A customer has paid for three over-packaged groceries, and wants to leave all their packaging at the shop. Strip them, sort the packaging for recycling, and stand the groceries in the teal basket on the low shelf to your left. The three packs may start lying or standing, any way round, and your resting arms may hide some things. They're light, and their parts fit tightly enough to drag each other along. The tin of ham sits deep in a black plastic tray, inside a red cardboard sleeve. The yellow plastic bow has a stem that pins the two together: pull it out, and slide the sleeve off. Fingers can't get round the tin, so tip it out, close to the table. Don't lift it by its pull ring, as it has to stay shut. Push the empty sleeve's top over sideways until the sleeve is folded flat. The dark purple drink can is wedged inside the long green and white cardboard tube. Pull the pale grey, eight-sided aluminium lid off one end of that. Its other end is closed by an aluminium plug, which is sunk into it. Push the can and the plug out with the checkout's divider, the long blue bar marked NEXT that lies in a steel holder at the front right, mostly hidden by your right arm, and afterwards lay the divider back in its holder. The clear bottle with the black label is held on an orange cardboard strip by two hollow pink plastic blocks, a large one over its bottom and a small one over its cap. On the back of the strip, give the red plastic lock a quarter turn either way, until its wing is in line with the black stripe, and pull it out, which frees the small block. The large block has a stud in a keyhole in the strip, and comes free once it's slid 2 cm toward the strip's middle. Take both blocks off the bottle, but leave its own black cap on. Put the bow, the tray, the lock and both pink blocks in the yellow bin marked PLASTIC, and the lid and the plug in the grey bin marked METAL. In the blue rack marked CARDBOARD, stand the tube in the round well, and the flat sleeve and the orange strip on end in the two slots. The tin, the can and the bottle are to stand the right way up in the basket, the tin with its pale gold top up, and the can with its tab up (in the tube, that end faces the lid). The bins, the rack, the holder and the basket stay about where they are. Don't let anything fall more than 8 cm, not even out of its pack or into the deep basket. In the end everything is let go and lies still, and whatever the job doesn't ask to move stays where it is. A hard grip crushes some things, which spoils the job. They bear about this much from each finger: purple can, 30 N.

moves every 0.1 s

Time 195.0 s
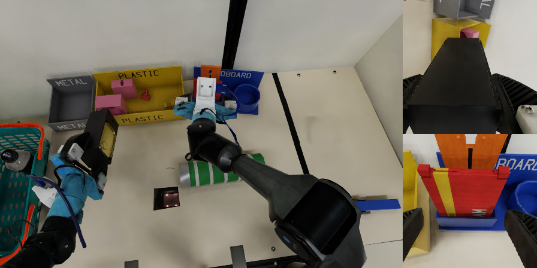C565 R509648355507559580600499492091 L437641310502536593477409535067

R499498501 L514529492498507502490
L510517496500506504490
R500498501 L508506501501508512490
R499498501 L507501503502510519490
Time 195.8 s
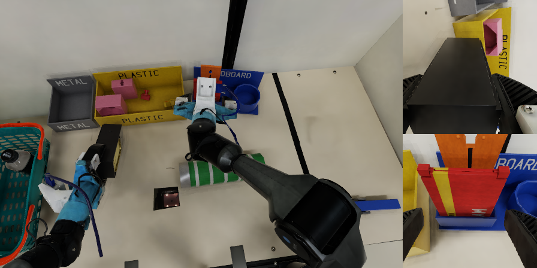C565 R509648355507559580600499492091 L438651308504543590516411542067

R499498501 L505492506504513529490
L506491506505513529490
L507492505505512529490
L507492505506510529490
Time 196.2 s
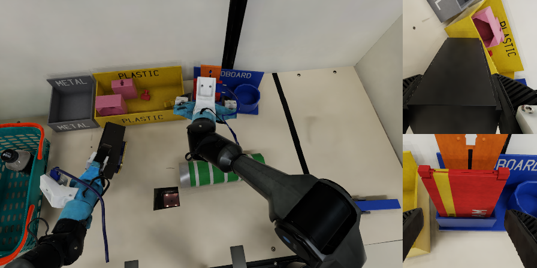C565 R509648355507559580600499492091 L439651308503544590548420537067

L506494504506506528490
L504496504507501527490
L503501502506500527490
L502505500504499528490
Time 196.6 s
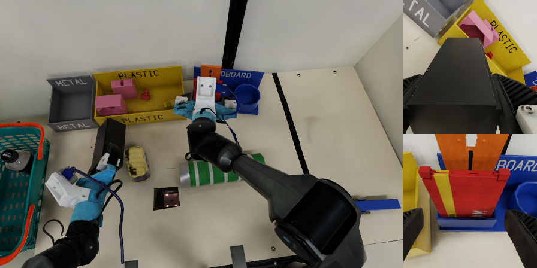C565 R509648355507559580600499492091 L440649309493537593570435531067

L502504500503500524490
L503503500503501519490
L502502500502501512490
L503501500502502507490
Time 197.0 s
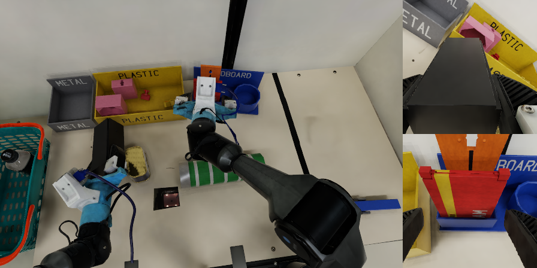C565 R509648355507559580600499492091 L440650309486533593580448530067

L499493501501502504490
L495485502501502503490
L491476502500502503490
L488471503500502502490
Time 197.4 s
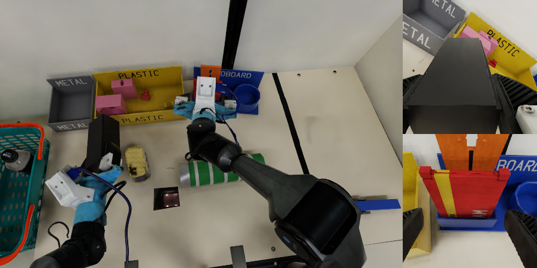C565 R509648355507559580600499492091 L437644309486532594581449530067

L490476502500502502490
L492481501499502503490
L497491501499502503490
L500498501499503502490
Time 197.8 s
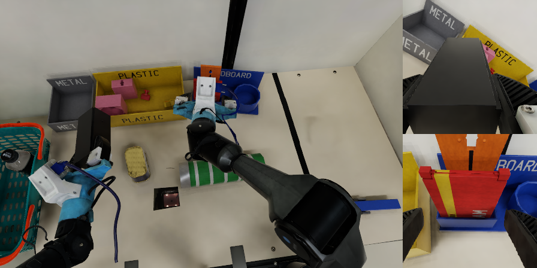C565 R509648355507559580600499492091 L434637310486532594581449530067

L502501501499503502490
L503501500
L505501500500503502490
L504501501500502502490
